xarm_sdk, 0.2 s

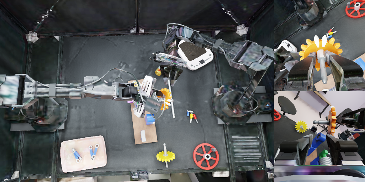R 68 -119 241, -96 18 -19, 3 79 61, 28. L -9 -77 279, -5 -81 -59, -86 33 -39, 15. Camera -158 24 1053, 23 -1 -97, -4 -100 0
right.set_servo_cartesian([68.1, -118.8, 240.8, 107.2, -50.5, -114.2])
right.set_gripper_position(433)
left.set_servo_cartesian([-8.8, -76.9, 278.7, -146.8, -45.2, -135.9])
left.set_gripper_position(229)

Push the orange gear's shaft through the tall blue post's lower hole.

right.set_servo_cartesian([68.2, -118.6, 241.0, 107.2, -50.5, -114.2])
right.set_gripper_position(445)
left.set_servo_cartesian([-25.8, -41.2, 271.6, -148.2, -49.0, -134.8])
left.set_gripper_position(0)
